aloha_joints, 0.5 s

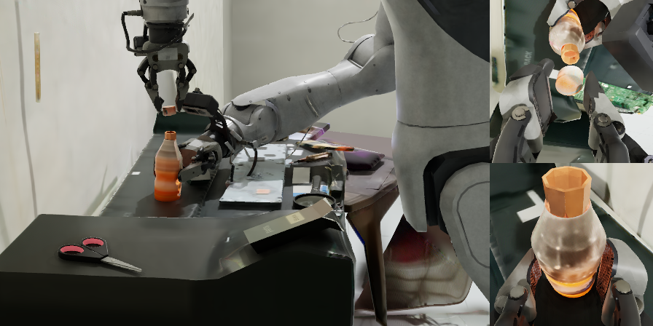R joints -68 -83 57 -67 -87 -32 -7, 453 90 98, 47 87 -18, 88 -48 0, 52. L joints -18 -71 25 -79 -9 -14 -67, 450 82 220, 0 -1 -100, -94 -35 0, 24. Camera 165 1321 511, 12 -95 -30, -99 -12 0
[-0.322, -1.246, 0.444, -1.384, -0.162, -0.236, -1.178, 0.20, -1.190, -1.450, 0.994, -1.161, -1.525, -0.564, -0.127, 0.43]

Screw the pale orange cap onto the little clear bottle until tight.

[-0.299, -1.255, 0.461, -1.376, -0.127, -0.263, -1.152, 0.11, -1.189, -1.450, 0.994, -1.161, -1.525, -0.564, -0.127, 0.29]
